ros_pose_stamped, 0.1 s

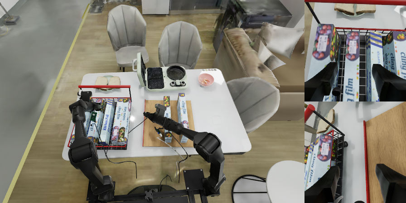R 411 38 130, 63 48 -60, 1 -78 -62, 61. L 442 395 211, 56 0 -83, -4 -100 -4, 57. Camera -118 30 1055, 57 -1 -82, -4 -100 -1
right_pose: {position: {x: 0.4107, y: 0.0381, z: 0.1298}, orientation: {x: -0.889, y: 0.107, z: -0.320, w: 0.310}}
right_gripper: {position: 0.0607}
left_pose: {position: {x: 0.4424, y: 0.3950, z: 0.2106}, orientation: {x: -0.956, y: 0.026, z: -0.293, w: 0.011}}
left_gripper: {position: 0.0573}

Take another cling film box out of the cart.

right_pose: {position: {x: 0.3981, y: 0.0906, z: 0.1457}, orientation: {x: -0.810, y: 0.146, z: -0.252, w: 0.509}}
right_gripper: {position: 0.0597}
left_pose: {position: {x: 0.4491, y: 0.4570, z: 0.2255}, orientation: {x: -0.961, y: 0.033, z: -0.276, w: 0.004}}
left_gripper: {position: 0.0575}
